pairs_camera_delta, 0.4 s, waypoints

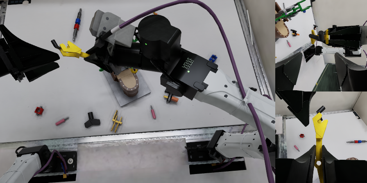R -120 -89 508, -97 -16 19, 21 -95 24, 12. L -202 -75 487, 80 -45 41, 38 -16 -91, 68. Camera 804, -1 -33 -94

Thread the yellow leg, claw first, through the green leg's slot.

R: position x=+1 y=-1 z=+1 rotation rx=+0.0 ry=+0.2 rz=+0.7 grip=-12 | L: position x=+23 y=-10 z=+9 rotation rx=-0.3 ry=+0.6 rz=-1.1
